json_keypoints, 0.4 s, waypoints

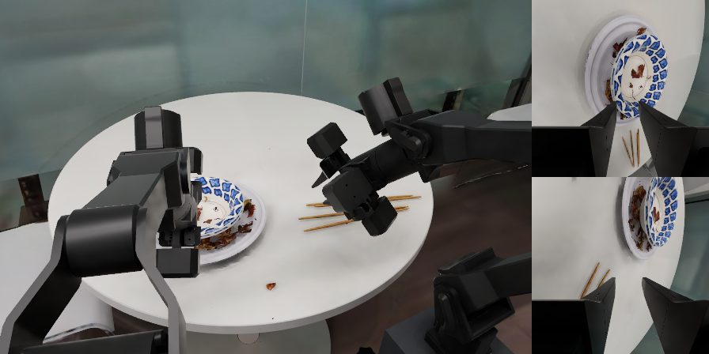R 276 -145 126, 62 31 -72, 64 32 70, 30. L 319 82 119, 56 -27 -78, 70 -34 62, 25. Camera -172 189 558, 72 -36 -59, -45 -90 0
{"right": {"points": [200.7, -181.6, 212.2, 259.3, -152.8, 108.5, 291.9, -136.8, 143.6]}, "left": {"points": [251.9, 115.2, 213.0, 335.1, 74.8, 133.3, 303.5, 89.9, 105.3]}}

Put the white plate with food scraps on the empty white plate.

{"done": true}
